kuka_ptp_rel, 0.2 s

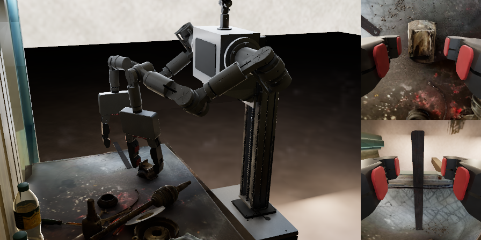R joints 143 -86 55 72 34 -113 -58, 528 -352 24, 0 3 -100, -100 -4 0, 106. L joints -140 -113 151 -56 -44 98 74, 458 42 57, -15 -9 -98, -61 79 1, 106. Torso joints 579. Base. Camera 813 1573 856, -30 -89 -34, -95 32 0

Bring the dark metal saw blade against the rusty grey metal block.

R: PTP_REL {A1 1.84, A2 0.12, A3 0.99, A4 1.44, A5 1.16, A6 -3.10, A7 0.35}
R: GRIP(105.6)
L: PTP_REL {A1 -2.72, A2 -0.25, A3 -1.44, A4 -1.50, A5 -1.66, A6 3.17, A7 -1.24}
L: GRIP(105.9)
